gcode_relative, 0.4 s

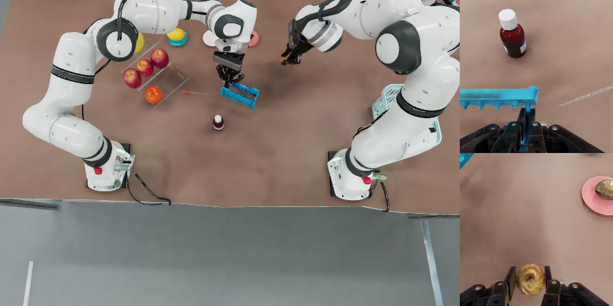R 487 -244 66, -1 47 -88, 100 3 0, 38. L 329 19 75, -50 22 -84, 40 92 0, 8. Camera -280 -21 1177, 26 1 -96, 4 -100 0

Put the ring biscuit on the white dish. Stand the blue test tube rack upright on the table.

T1 G91 G1 X-0.6 Y-0.2 Z0.0 A0.0 B0.0 C0.0 S0.1
T2 G91 G1 X-0.6 Y0.2 Z0.6 A0.0 B0.0 C0.0 S0.5
